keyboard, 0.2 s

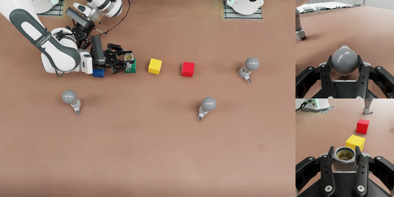R -70 946 503, 93 29 23, 24 0 -97, 45. L -366 999 564, -58 33 -74, -79 0 62, 58. Camera 1042, 1 95 31, 100 -1 0

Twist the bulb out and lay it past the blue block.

R> d2 f6 w1 x40 L> f8 w2 x40
